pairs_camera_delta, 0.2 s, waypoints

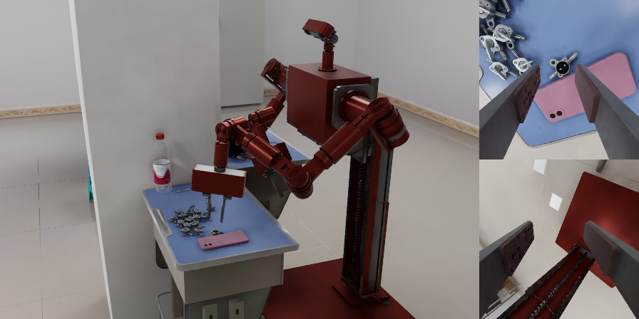R 172 120 1998, 40 91 -13, -55 35 76, 53. L -77 186 1722, -10 90 42, 99 14 -8, 35. Camera 830, 0 -94 -34

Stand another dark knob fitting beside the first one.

R: position x=+0 y=+0 z=+0 grip=+1 | L: position x=+0 y=+13 z=+3 rotation rx=-0.3 ry=-0.1 rz=+0.2 grip=-1
